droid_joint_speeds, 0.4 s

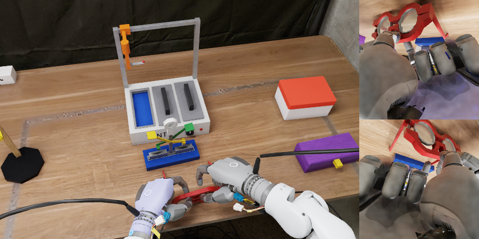R joints -77 -40 -23 -134 -52 -19 23, 396 -46 80, 10 35 -93, -99 6 -9, 25, tips -62 -143 230, -58 -176 230, -30 -142 132, -9 -145 128, 10 -152 121. L joints 79 30 27 -122 45 14 2, 397 -9 60, 12 -60 -79, 99 13 5, 8, tips -50 164 211, -51 182 214, -24 158 120, -4 160 116, 15 165 107. Camera 37 98 885, 59 -13 -79, -22 -98 0

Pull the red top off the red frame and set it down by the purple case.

[0.04, 0.02, -0.06, 0.15, 0.00, 0.10, -0.13, 1.00, 0.011, -0.020, -0.008, 0.007, 0.018, -0.007, 0.000, 0.000, 0.000, 0.000, 0.000, 0.000, 0.000, 0.000, 0.000, 0.00, 0.00, 0.00, 0.00, 0.00, 0.00, 0.00, 1.00, 0.000, 0.000, 0.000, 0.000, 0.000, 0.000, 0.000, 0.000, 0.000, 0.000, 0.000, 0.000, 0.000, 0.000, 0.000]
